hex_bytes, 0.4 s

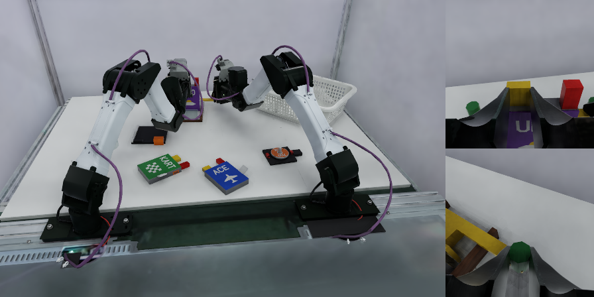R -26 553 1203, -48 14 87, 87 0 48, 22. L -147 469 1142, 0 -31 95, 100 0 -1, 24. Camera 607, 0 56 83, 100 0 0

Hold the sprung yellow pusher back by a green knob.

800800800800800800FFF8578078088028258027F1
